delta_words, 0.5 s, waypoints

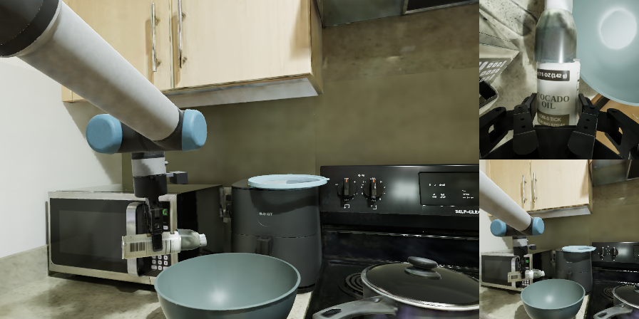R -201 186 742, 5 100 3, 40 1 -92, 48. Camera 368, 0 0 100, 100 2 0

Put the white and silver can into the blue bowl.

R right 132 down 5 near 71 tipnear 1 cw 23 tipright 2 close 40
